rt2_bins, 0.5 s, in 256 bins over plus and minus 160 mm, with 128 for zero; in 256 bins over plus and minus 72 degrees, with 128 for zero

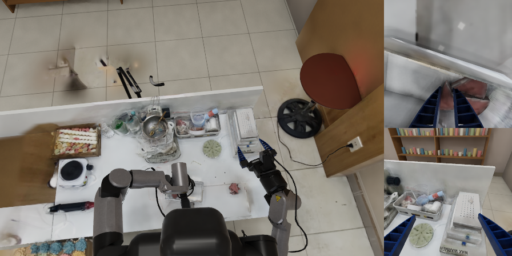R 439 -304 258, 92 29 -26, 30 -95 0, 102. L 300 14 19, 0 0 -100, -23 97 0, 18. Camera 77 -20 1347, 39 -2 -92, -5 -100 0

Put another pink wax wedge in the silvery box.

0 128 128 128 128 128 128 0 128 129 126 128 128 131 221
